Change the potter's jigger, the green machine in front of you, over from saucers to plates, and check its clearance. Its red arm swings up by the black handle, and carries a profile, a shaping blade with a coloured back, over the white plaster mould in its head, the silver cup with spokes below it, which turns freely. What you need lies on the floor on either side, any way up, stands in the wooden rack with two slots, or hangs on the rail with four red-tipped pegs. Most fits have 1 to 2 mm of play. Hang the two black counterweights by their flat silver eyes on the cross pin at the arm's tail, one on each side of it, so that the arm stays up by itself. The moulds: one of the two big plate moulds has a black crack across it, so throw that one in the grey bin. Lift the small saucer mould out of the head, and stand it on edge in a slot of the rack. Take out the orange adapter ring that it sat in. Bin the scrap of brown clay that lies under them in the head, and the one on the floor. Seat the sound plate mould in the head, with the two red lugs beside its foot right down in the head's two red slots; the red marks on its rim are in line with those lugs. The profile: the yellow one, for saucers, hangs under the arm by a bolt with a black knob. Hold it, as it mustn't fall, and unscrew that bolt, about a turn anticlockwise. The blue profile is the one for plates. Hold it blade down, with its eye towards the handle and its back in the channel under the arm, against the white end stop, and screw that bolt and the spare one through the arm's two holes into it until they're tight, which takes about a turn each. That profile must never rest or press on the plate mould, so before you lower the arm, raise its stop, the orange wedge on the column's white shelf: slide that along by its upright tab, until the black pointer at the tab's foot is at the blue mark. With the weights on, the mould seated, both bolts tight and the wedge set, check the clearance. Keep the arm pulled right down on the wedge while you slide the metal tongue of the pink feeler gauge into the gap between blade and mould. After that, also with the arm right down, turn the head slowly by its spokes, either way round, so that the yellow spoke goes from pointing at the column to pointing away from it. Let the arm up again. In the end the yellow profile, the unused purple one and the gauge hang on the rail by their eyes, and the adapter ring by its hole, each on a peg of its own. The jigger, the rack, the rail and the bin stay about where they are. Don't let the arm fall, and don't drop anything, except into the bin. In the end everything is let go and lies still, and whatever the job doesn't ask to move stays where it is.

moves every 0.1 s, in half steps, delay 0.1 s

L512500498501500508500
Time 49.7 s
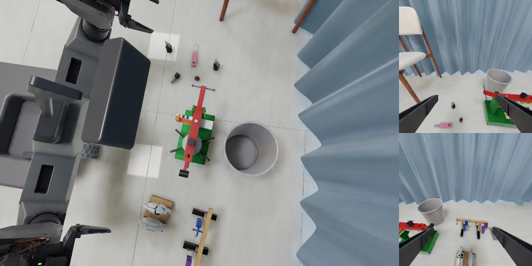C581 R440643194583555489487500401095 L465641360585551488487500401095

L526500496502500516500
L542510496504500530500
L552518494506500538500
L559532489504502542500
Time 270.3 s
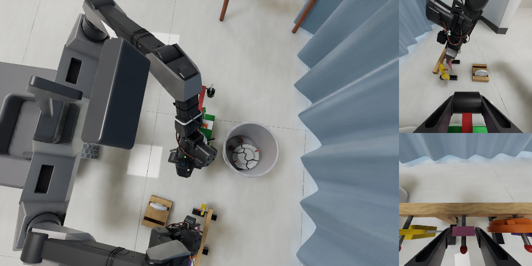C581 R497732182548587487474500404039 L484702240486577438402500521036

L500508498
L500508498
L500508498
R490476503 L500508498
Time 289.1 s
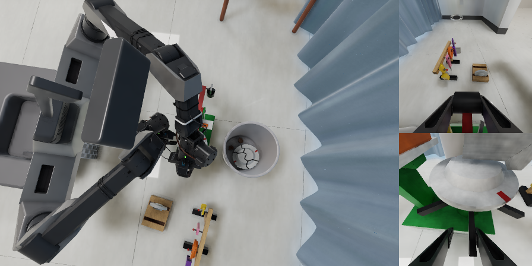C581 R472737279557582492488499401034 L484702240486577438402500521036

R506504523 L500508498
R506502523 L500508498
R505504521 L500508498
R505504521 L500508498
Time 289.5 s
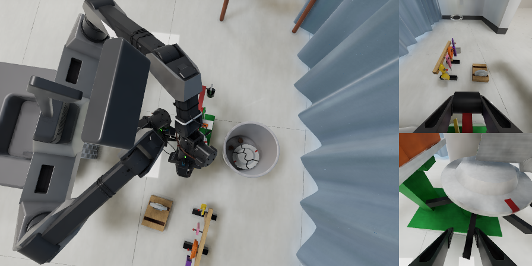C581 R474737283557582492489499401034 L484702240486577438402500521036

R502504514 L500508498
R502504512 L502508498
R502504514 L500508498
R504504514 L500508498
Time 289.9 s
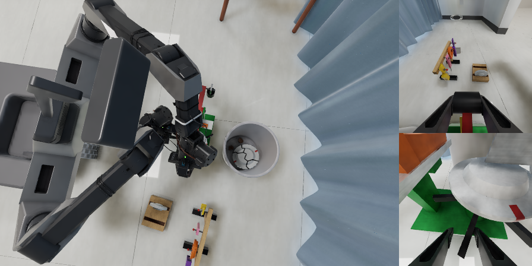C581 R475737285557582493489499401034 L484702240486577438402500521036

R504504514 L500508498
R504504514 L500508498
R504504514 L502508498
R501504510 L500508498
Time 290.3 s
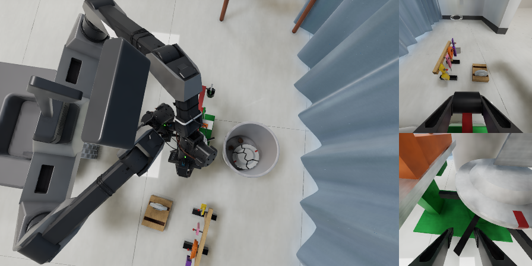C581 R477737288557582493489499401034 L484702240486577438402500521036

R497504505 L500508498
R494504503 L500508498
R494504503 L500508498
R494504503 L500508498
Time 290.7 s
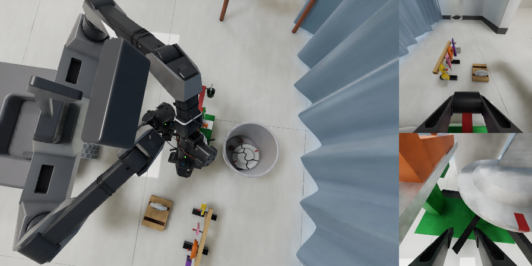C581 R478737288557582493489499401034 L484702240486577438402500521036

R494504501 L500508498
R496504501 L500508498
L500508498
L500508498
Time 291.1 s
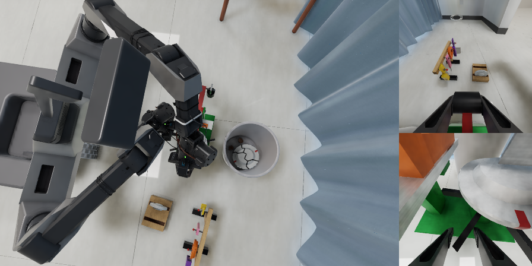C581 R477737288557582493489499401034 L484702240486577438402500521036

L502508498
L500508498
L500508498
L500508498
R486478502 L498482502
R474456502502500498500 L497456505
R454438491502498502536 L502422514
R448428478505500505536 L505396521
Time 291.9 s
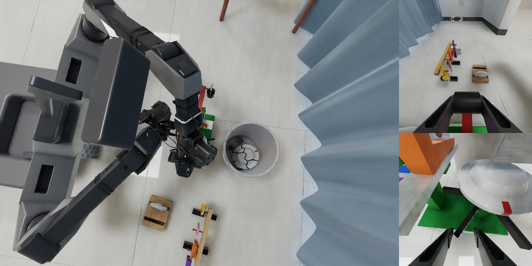C581 R472734288556582492489498401041 L484698241486576437402500521036

R452436463503500508523 L506402527
R459446460503500508505 L508414529
R463454455503502508500 L508424529
R480468473 L505452519
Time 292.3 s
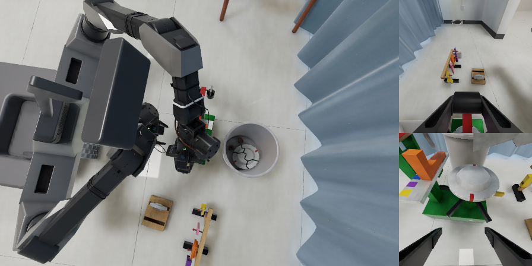C581 R461724281551586493488499401070 L485681245486576437402500521036

R481470468501500506500 L505458521
R473470454501504508500 L506454525
R465466443500502510500 L507444531
R480476465501500506500 L506460523
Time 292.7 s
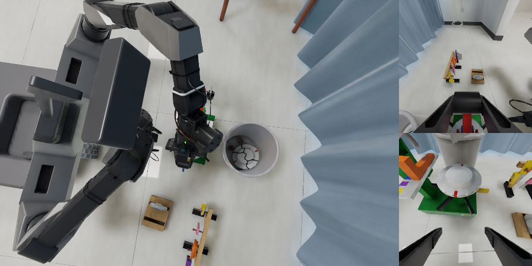C581 R455720272547588492486498401070 L486673250487576437402500521036

R490478461499502506500 L505470519
R485480444499504508500 L505474519
R481478428498504510500 L508472523
R492486449497506507500 L507480517
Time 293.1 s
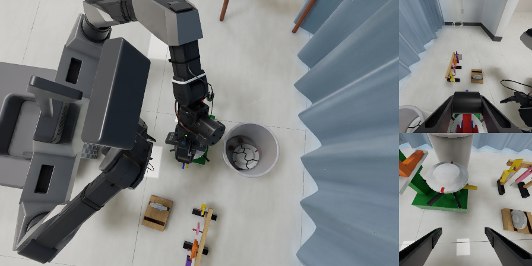C581 R450716263541591490486496401070 L486668253487576437402500521036

R500488449497504509500 L506482515
R499488438498504510500 L505480517
R496488418494506513500 L505476519
R500490447497504507500 L504482514
